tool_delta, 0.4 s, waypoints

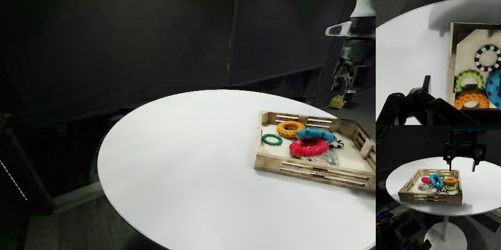R 476 222 546, 0 100 0, -33 -1 -94, 88. Camera 357, -2 49 87, 100 4 0

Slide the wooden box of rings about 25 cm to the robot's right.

R499498502500500501500
